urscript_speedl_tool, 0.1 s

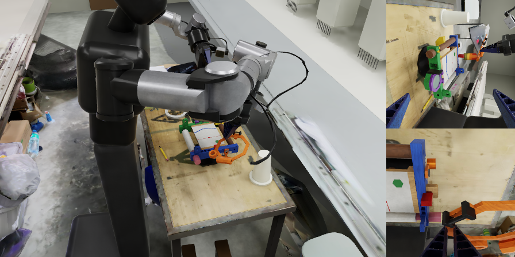R 109 711 868, -20 97 -10, 35 -3 -94, 9. L 64 695 1265, 27 38 -88, 10 -93 -36, 101. Camera 905, 0 62 79, 100 0 0

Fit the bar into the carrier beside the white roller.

speedl(in_tool([0.006, -0.190, 0.029, 0.44, -0.34, 1.10]), a=5) # right
rq_move(255) # right
speedl(in_tool([0.000, 0.000, 0.000, 0.00, 0.00, 0.00]), a=5) # left
rq_move(4) # left
